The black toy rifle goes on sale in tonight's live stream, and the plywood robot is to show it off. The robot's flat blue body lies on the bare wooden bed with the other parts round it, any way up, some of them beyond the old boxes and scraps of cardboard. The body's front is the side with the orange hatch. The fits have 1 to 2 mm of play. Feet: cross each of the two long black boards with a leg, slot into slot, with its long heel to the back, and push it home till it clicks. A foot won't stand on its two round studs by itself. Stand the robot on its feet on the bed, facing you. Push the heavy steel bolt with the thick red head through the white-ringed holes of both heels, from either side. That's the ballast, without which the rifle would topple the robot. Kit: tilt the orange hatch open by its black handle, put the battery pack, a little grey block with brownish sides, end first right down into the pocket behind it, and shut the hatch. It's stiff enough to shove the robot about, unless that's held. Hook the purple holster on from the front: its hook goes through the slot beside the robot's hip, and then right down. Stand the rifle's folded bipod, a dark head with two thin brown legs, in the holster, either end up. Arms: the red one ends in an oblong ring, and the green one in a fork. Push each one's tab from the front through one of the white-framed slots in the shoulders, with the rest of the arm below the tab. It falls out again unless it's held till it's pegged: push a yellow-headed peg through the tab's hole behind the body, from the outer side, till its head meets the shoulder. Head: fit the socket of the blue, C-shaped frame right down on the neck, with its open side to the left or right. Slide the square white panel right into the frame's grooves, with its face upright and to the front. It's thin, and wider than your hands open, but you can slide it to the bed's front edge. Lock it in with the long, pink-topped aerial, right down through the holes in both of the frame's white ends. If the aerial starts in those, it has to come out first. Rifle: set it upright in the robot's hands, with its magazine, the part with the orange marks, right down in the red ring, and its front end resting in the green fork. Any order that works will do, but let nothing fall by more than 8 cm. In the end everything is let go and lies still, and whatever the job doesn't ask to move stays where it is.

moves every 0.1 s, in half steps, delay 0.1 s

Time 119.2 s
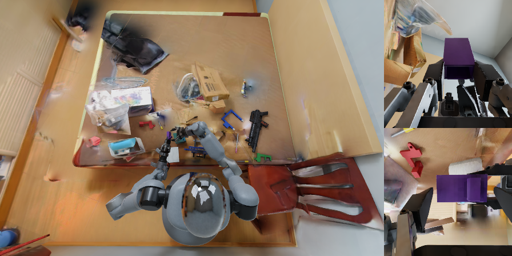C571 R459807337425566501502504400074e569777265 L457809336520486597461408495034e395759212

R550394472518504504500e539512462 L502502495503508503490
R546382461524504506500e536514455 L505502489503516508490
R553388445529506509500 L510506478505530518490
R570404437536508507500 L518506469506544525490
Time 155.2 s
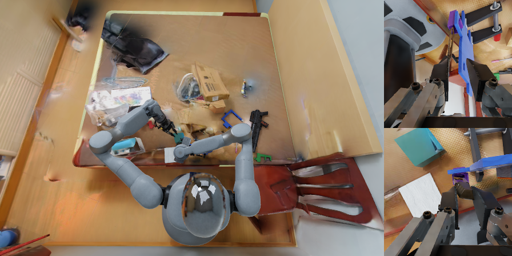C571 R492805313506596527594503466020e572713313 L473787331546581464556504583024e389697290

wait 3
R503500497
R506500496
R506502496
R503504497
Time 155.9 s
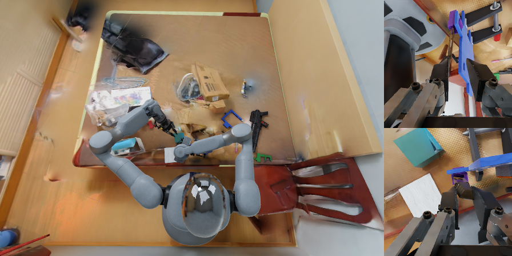C571 R492805312506596527594504465020e573714313 L473787331546581464556504583024e389697290

R501508498
R500510500
R502510501
R502510501
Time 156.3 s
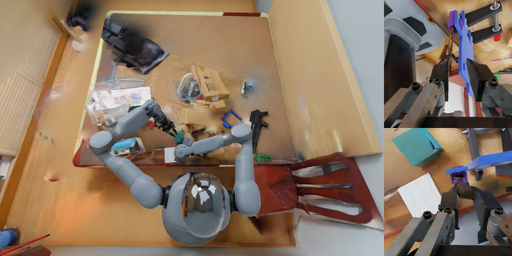C571 R492806312506596527594503465020e573714313 L473787331546581464556504583024e389697290

R500512500
R502512501
R502510501
R499506502
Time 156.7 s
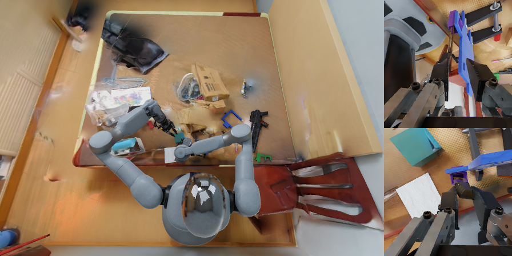C571 R493808312506596527594503465020e573715313 L473787331546581464556504583024e389697290

hold
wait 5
R500504500
R500508500
R502510501
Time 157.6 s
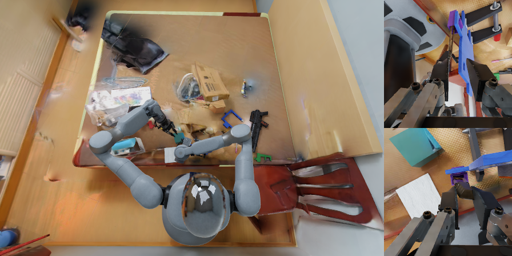C571 R492809312506596527594504465020e573716313 L473787331546581464556504583024e389697290

R502510501
R502510501
R502510501499500497490
R502510501
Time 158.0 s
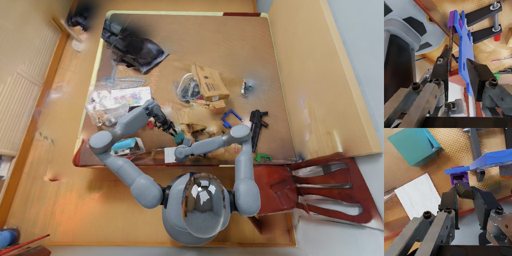C571 R493811312507596527594503465020e573717313 L473787331546581464556504583024e389697290

R500510500
R500512500
R499510502e502516496
R502510501e502516495
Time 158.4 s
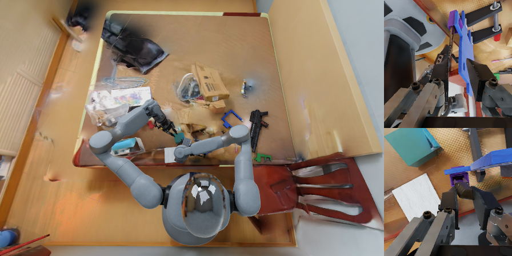C571 R492813313507596527594502465020e572718312 L473787331546581464556504583024e389697290

R503506499
R502506501
R501508503500498500490
R501512503
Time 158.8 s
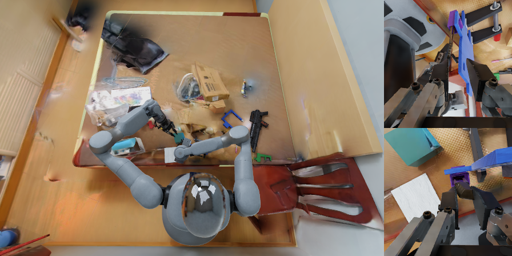C571 R492815313507596527594502466020e572720312 L473787331546581464556504583024e389697290

R502512501
R502510501
R502510501
R501510503
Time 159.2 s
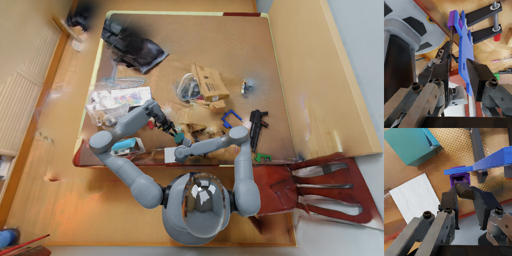C571 R492817313507596527594502466020e572721312 L473787331546581464556504583024e389697290

R502510501499500497490
R502510501
R502510501
R502512501
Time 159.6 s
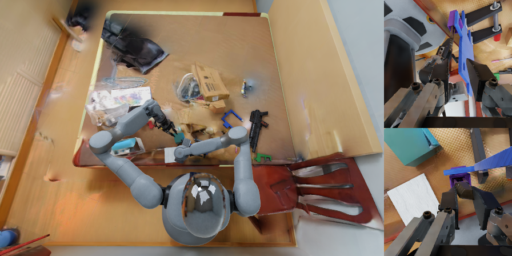C571 R493819313508596527594501466020e571722311 L473787331546581464556504583024e389697290

R500508500
hold
hold
hold
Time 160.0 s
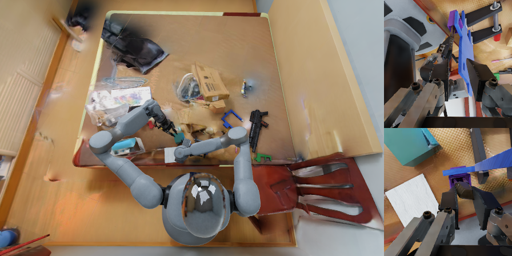C571 R493820313508596526594501466020e571723311 L473787331546581464556504583024e389697290

hold
R500500500500500500518 L500500500500500500530
R500500500500500500518 L500500500500500500530
R500500500500500500515 L500500500500500500520
R500500500500500500505 L500500500500500500505
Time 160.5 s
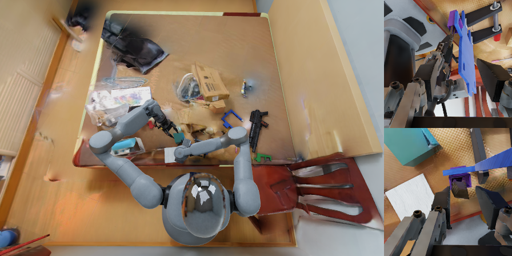C571 R493820313508596526594501466034e571723311 L473787331546581464556504583051e389697290

R500482496 L514490504501492494500e499482497
R497466492 L527480508501486487500e495482491
R504446480499492502500 L551460514501474478500
R516438470497484503500 L574444520499464469500
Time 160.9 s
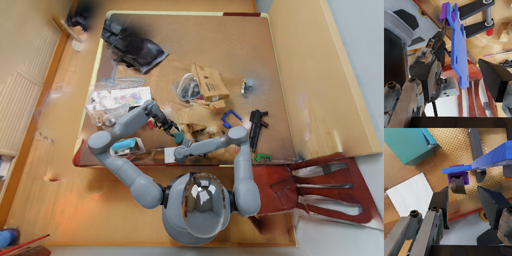C571 R493816312508596526594501467037e573721311 L478784333555578469549500587054e388695289

R550462457494462504500 L582428523495460463500
R576490448491446505500 L579420524489456460500
R601508440490442502500 L562414528480458461500
R602508443492440503500 L550410526474464460500
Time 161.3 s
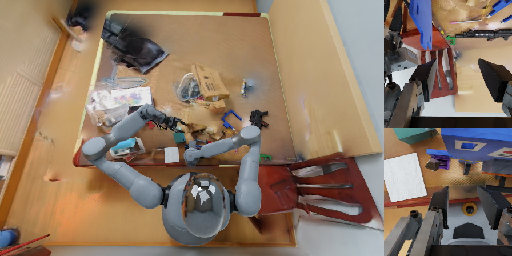C571 R504811303498597522600503496037e589714309 L494768339581557487519497598054e383698282

R613514447495440498500 L531410538469466462500e486532476
R624518452496442494500 L517414540464466462500e486534476
R632524460498446490500e621468416 L501418553462466461500
R633526467501450487500e616478403 L491428559462468463500
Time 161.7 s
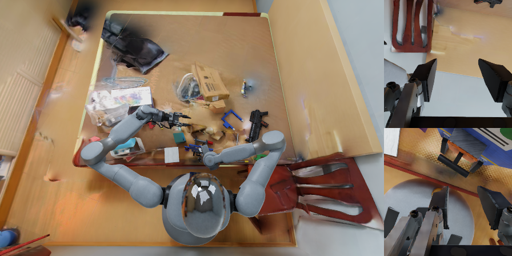C571 R526814295491598517592502540037e615704297 L501749347596529499495519598054e380703277

R629530470503454488500 L478436569463468464500
R630530475506456487500 L468444571462468463500
R632532480503458488500 L459458572461468465500
R631534482500460491500 L456468568461470465500
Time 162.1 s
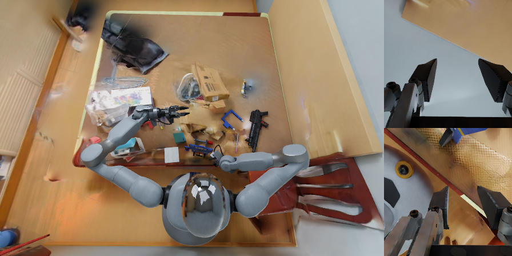C571 R552820291492598519571493570037e635698277 L497734361598504517483549585054e379706275

R636536495501462494500 L452478564462470463500e493530482
R637540497501464494500e534446410 L448486562460470462500e494532480
R639542503497466497500e517446437 L445496561460472462500
R637542506495466498500 L446500557462472463500
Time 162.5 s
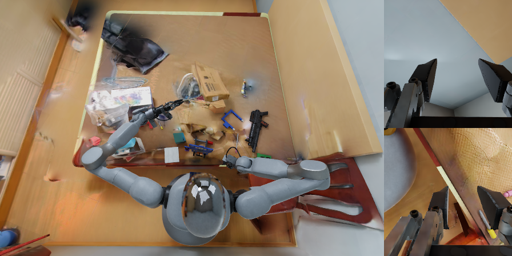C571 R576828289489598516546491589037e645689257 L486729376590485541484577562054e377711271

R642542515494470499500 L437510557462472463500
R639542518493470501500 L432516555462472461500
R641542523494468499500 L422530557461470461500
R639542522494468499500e500516509 L416538555461472461500e497528481
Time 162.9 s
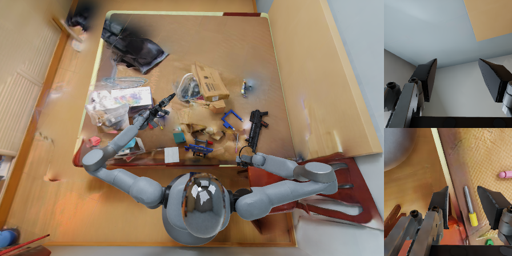C571 R601836291483598508521496598037e645683254 L472731389573477564499594535054e377714269

R619538518496474500500e502528505 L407554553462472461500e499532482
R599532518497482503500 L398564551463470460500
R570522516497486501500 L396580541464470462500
R553516513499490497500 L400584532466472463500
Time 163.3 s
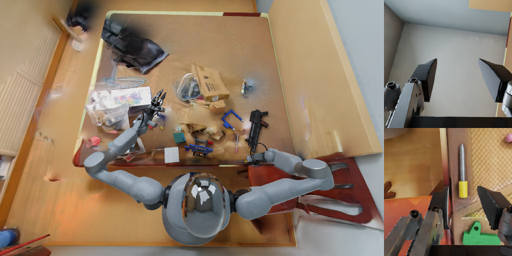C571 R622843293480598500503501600037e644686257 L452743400550479584523597510054e377719266

R524506506 L401592520466472463500
R509502504 L405594512468472464500e500530480
R498500504 L410600501469472466500e502532477
R498498504 L410604495470470465500
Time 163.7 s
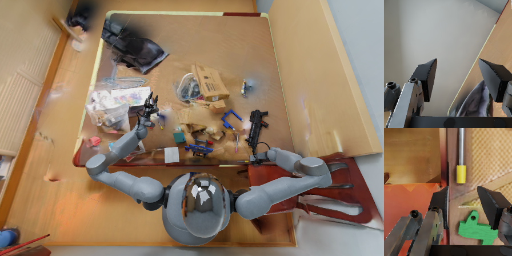C571 R627845294481598499500501600037e643687260 L431762404526491596549587495054e377723263

R498498504 L418608483469470466500
R498498504 L421606476471472467500
R498498504 L425606467474472469500
R498498504 L428608461474470471500e502526477
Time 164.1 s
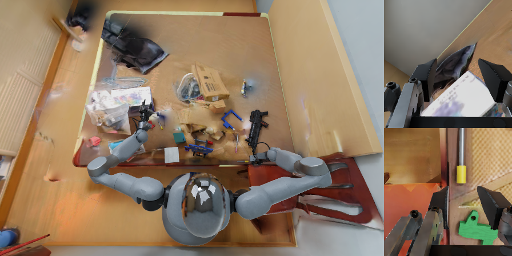C571 R627845294481598499500501600037e643687260 L414785401505509599571570490054e377727260

L436610452474470471500e502530475
L443610446474470471500
L451612439474466475500
L459608436476466476500
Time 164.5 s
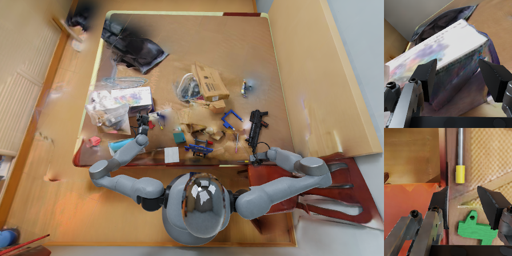C571 R627844294481598499500501600037e643687260 L400808390486530594586552497054e377732257

L473606427476466476500
L473604422476464480500e513542480
L485588434479470484500e516544479
L485576441482474486500
